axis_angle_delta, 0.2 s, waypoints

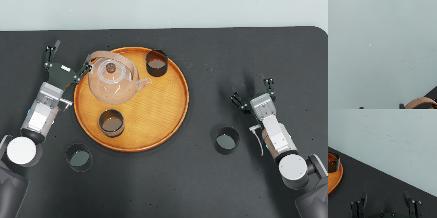R 569 -209 132, 94 29 -20, 34 -90 28, 70. L 602 231 228, 95 -32 3, -28 -88 -38, 70. Camera 91 5 1083, 39 0 -92, 1 -100 0

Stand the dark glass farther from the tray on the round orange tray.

right position: -4.1 0.6 0.1; rotation: 0.05 1.00 0.00 7.6
